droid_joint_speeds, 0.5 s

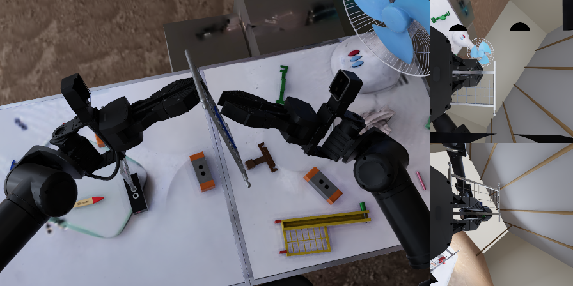R joints 2 -29 -2 -108 -74 26 52, 457 -111 382, 35 84 41, 84 -9 -53, 24. L joints -74 43 -92 -90 108 -3 -46, 485 -64 422, 4 -97 23, -84 9 53, 10. Camera 150 21 1112, 32 -11 -94, -33 -94 0

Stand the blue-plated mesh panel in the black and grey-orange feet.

[-0.04, 0.02, 0.03, -0.01, 0.00, 0.01, -0.05, 0.78, 0.00, 0.00, 0.00, 0.00, 0.00, 0.00, 0.00, 1.00]
